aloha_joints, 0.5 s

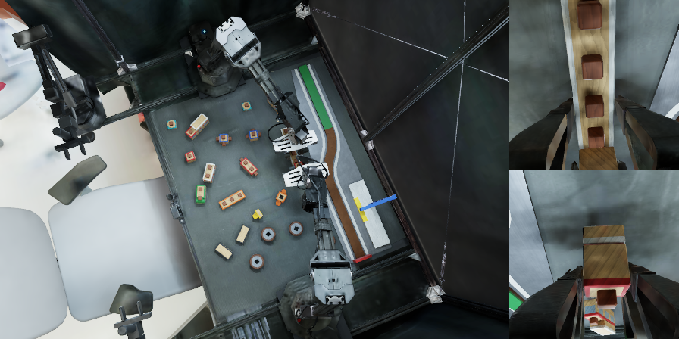R joints -21 15 16 10 37 160, 145 -9 67, 4 38 -92, -99 11 0, 31. L joints 22 20 11 -4 50 -150, 150 40 38, 0 -17 -98, 99 -11 2, 31. Camera -107 -197 1349, 8 18 -98, 93 -37 1
[0.386, 0.343, 0.199, -0.075, 0.867, -2.618, 0.50, -0.365, 0.254, 0.273, 0.170, 0.648, 2.793, 0.49]

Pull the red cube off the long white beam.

[0.387, 0.385, 0.214, -0.062, 0.880, -2.614, 0.00, -0.359, 0.210, 0.232, 0.160, 0.686, 2.810, 0.00]
